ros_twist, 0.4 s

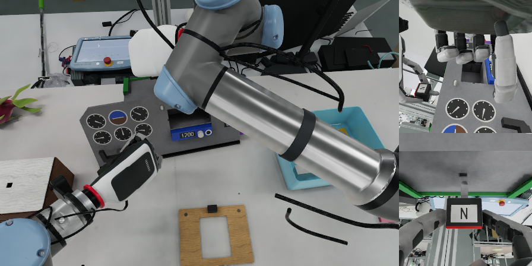R 770 45 264, 56 8 -82, -15 99 -1, 41, tips -6 75 238, -4 138 227, -24 81 150, -42 83 144, -64 89 139. L 554 93 157, 76 12 -64, 15 -99 0, 29, tips 5 89 231, 2 140 223, 19 91 151, 38 92 152, 53 88 140. Camera 216 -44 794, 53 -4 -85, -6 -100 1

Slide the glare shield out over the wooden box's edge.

right_twist: {linear: {x: 0.001, y: 0.000, z: 0.000}, angular: {x: 0.00, y: 0.00, z: 0.00}}
right_gripper: {position: 0.000}
right_thumb: {thumb_x: 0.000, thumb_y: 0.000, thumb_z: 0.000}
right_index: {index_x: 0.000, index_y: 0.000, index_z: 0.000}
right_middle: {middle_x: 0.000, middle_y: 0.000, middle_z: 0.000}
right_ring: {ring_x: 0.000, ring_y: 0.000, ring_z: 0.000}
right_little: {little_x: 0.000, little_y: 0.000, little_z: 0.000}
left_twist: {linear: {x: 0.000, y: 0.000, z: 0.000}, angular: {x: 0.00, y: 0.00, z: 0.00}}
left_gripper: {position: 0.036}
left_thumb: {thumb_x: 0.000, thumb_y: 0.000, thumb_z: 0.000}
left_index: {index_x: 0.000, index_y: 0.000, index_z: 0.000}
left_middle: {middle_x: 0.000, middle_y: 0.000, middle_z: 0.000}
left_ring: {ring_x: 0.000, ring_y: 0.000, ring_z: 0.000}
left_little: {little_x: 0.000, little_y: 0.000, little_z: 0.000}
